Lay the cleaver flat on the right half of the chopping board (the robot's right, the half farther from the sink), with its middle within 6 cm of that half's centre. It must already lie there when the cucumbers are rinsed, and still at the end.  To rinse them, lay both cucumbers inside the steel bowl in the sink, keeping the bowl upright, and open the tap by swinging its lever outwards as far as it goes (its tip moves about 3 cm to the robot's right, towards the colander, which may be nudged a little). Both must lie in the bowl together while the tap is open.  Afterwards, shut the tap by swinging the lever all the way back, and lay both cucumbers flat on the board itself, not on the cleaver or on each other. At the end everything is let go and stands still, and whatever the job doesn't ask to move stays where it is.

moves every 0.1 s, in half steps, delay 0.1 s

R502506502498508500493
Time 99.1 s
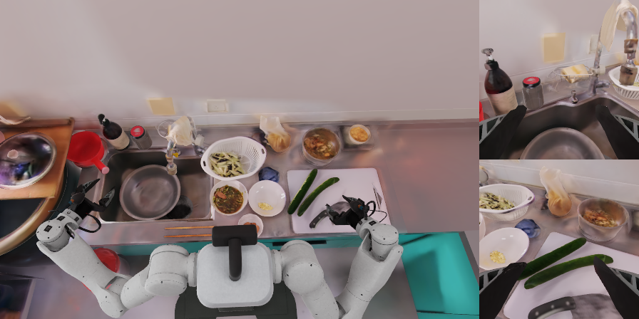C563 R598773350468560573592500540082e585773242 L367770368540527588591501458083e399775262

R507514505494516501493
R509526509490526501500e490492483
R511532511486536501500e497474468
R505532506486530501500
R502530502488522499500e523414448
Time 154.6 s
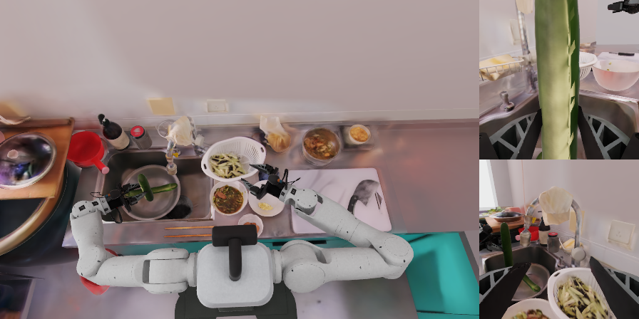C563 R508761376417514553554500584073e620729289 L403798372585507552552505415036e383754282

L615434445516500454490
L617430457516498456490
L620426477513498469490
L622424493508498479490e494468478
L623418503508498483490e498488480
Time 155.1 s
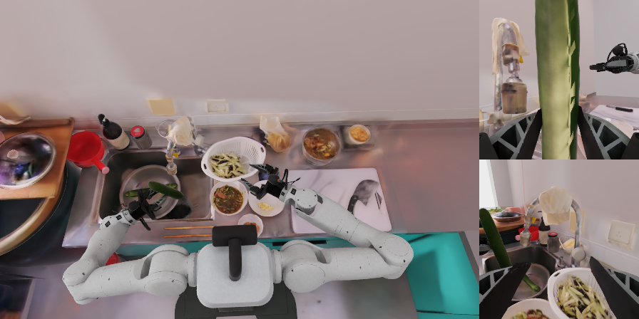C563 R508761376417514553554500584073e620729289 L429781365581475553555501417036e380746272

L621418507510496483490
R498500500 L624426519502500482490
R496502500502500502500 L625428530494502480490e523568488
R492504501505500506500 L625434547474506478490e526576500
R490512501503500508500 L622440559458510476490
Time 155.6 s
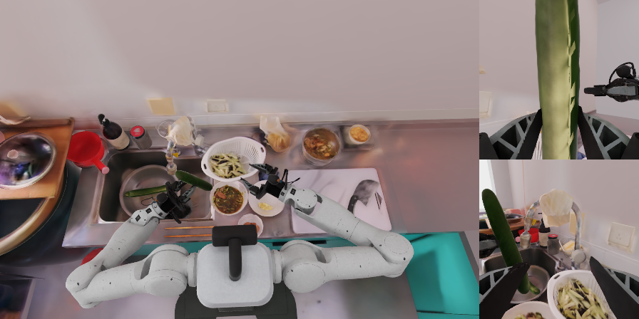C563 R507760376416511554554499584073e619726292 L460766371576468556556488418036e383751270

R484516503505500510500 L616448557458514478490
R478516506507500513500 L608450554462514479490
R467518509507498513500 L587454546470510483490
R457520516505500512500 L572456535479508486490
R452514521 L548468524485506489490
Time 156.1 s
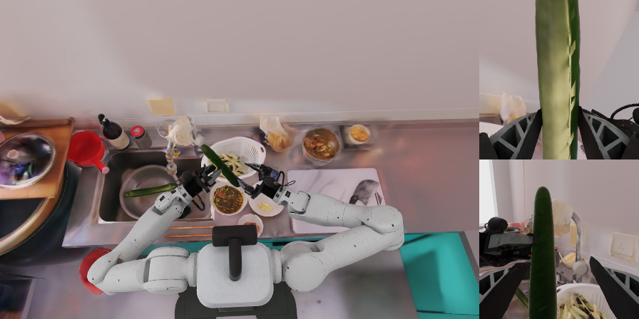C563 R502762379416498555555500584073e613717310 L486760385577480560544449426036e390766279

R452508523 L532472515493504493490e524530522
R462498524 L515482507e515518509
R470498519 L504484504
R479498512 L500490502
R487500507 L500490500
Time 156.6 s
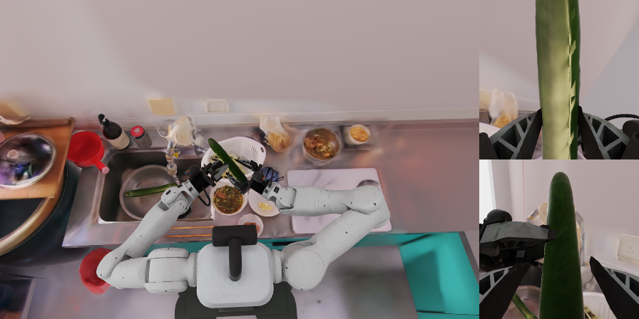C563 R492763384416497554554500584073e605715325 L491757387578481559540443428036e394772283

R494500505 L500492500
L500492500
L500492500
L500494500
L502496500
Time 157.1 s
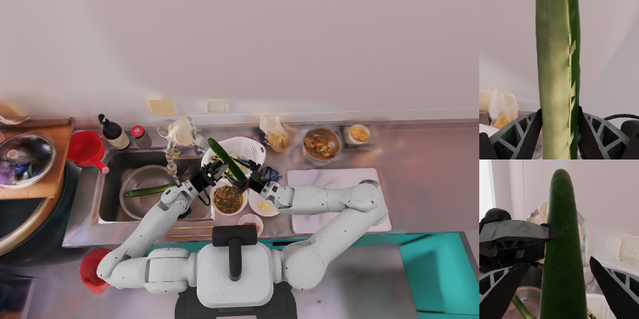C563 R491763384416497554554500584073e603715327 L491756387578480559540443428036e394772283

hold
hold
hold
hold
R500500502500500500460
R502500504500500500460
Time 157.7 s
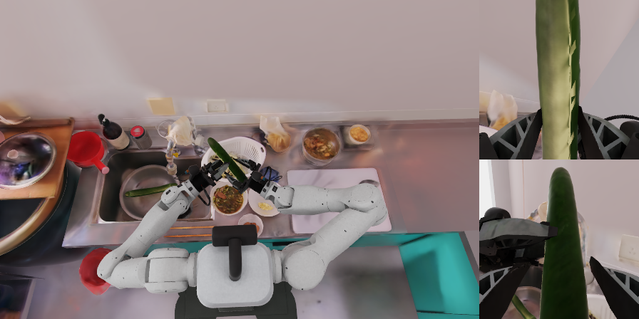C563 R491763385416496554554500584067e603715327 L491756387578480559540443428036e394772283

R502500504500498500460
R500498500502498500460
R500498498502500500463
R500500498500500500463
R498500498500500500463
